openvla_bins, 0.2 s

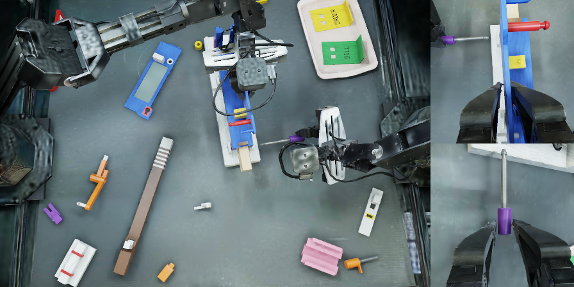R 187 -11 861, -48 -14 86, -16 -96 -24, 15. L 60 -100 796, 8 69 72, -99 15 -4, 4. Camera 874, -1 -24 -97

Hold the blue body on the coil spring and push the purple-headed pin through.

124 128 128 127 123 126 0 128 128 128 128 128 128 0
